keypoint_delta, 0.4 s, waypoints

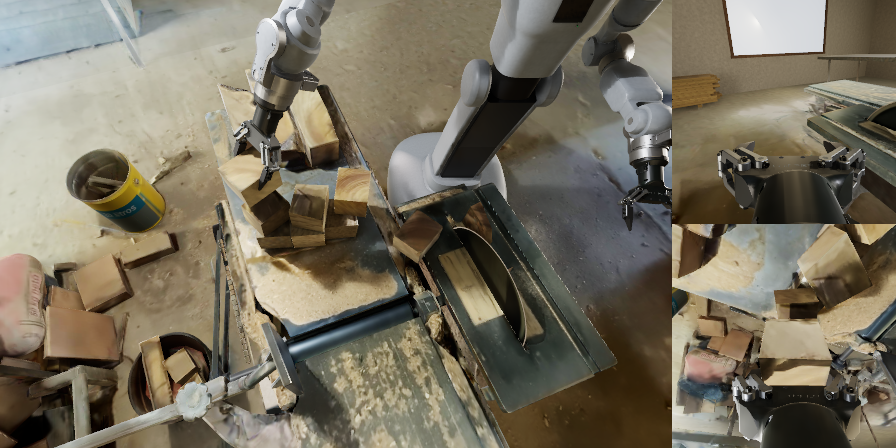R -190 658 450, -39 85 -36, 67 -1 -74, 83. L 774 804 381, -13 27 -95, -99 3 14, 102. Camera 918, 0 89 45, 100 0 0

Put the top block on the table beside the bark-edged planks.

R486497524504494488479493507
